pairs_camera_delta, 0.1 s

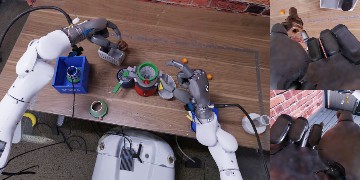R 97 -56 586, -87 -45 20, -36 85 38, 41, tips -53 -138 232, -52 -189 234, -20 -138 138, 3 -141 131, 16 -149 122. L -63 -183 722, 61 46 64, -2 -80 60, 27, tips -69 153 211, -69 192 214, -36 150 119, -14 155 117, 2 161 108. Camera 810, 0 -36 -93

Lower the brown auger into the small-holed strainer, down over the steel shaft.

R: position x=+0 y=-1 z=-1 rotation rx=+0.0 ry=+0.0 rz=-0.1 grip=-1 ring ring_x=+0 ring_y=+0 ring_z=+0 | L: position x=+8 y=+9 z=-19 rotation rx=-2.5 ry=+8.5 rz=-1.7 grip=-27
